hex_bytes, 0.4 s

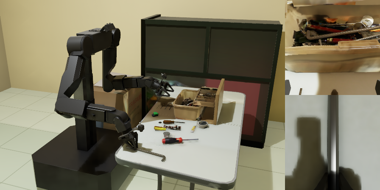R -38 805 1411, 44 87 -24, -47 0 -88, 13. L 194 720 2017, 87 38 -32, -35 0 -94, 99. Camera 818, 0 34 94, 100 0 0

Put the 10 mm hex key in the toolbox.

85A7F374F7FF7F7805FFF800800800800800800024
